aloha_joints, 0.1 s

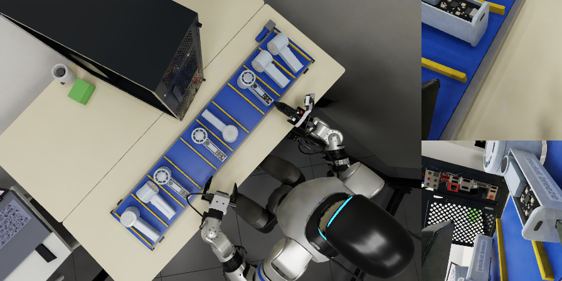R joints 11 -2 -35 -17 85 43 5, 278 -209 75, 98 16 -7, -2 -30 -96, 61. L joints 4 48 4 -24 -24 23 -57, 227 123 68, 39 -78 -49, -90 -44 -1, 82. Camera 329 79 867, 4 -4 -100, -73 -69 0
[0.077, 0.841, 0.065, -0.424, -0.427, 0.399, -1.003, 1.00, 0.193, -0.040, -0.613, -0.302, 1.480, 0.750, 0.090, 0.75]

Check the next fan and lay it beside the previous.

[0.077, 0.841, 0.065, -0.424, -0.427, 0.399, -1.003, 1.00, 0.246, -0.039, -0.515, -0.410, 1.171, 0.613, 0.168, 0.75]
